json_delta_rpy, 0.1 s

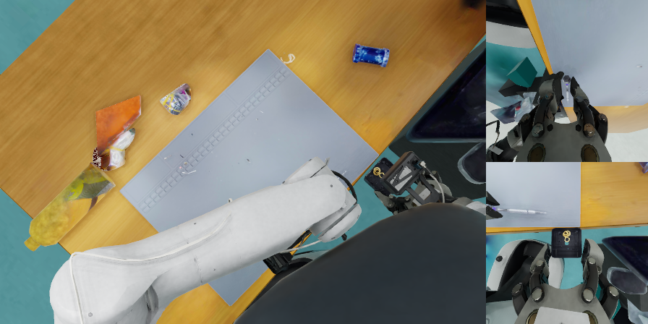R 194 -269 28, 67 21 -71, 31 -95 0, 62. L 224 -108 32, 1 -4 -100, 97 23 0, 11. Camera 211 28 1044, 14 -7 -99, -47 -88 0

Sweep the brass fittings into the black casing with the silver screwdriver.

{"right": {"position": {"x": 7.4, "y": 10.0, "z": 7.7}, "rotation": {"roll": -0.2, "pitch": 1.3, "yaw": -0.5}, "grip": 0.18}, "left": {"position": {"x": 3.4, "y": 13.0, "z": -0.3}, "rotation": {"roll": -0.2, "pitch": 0.0, "yaw": 0.0}, "grip": 0.00}}
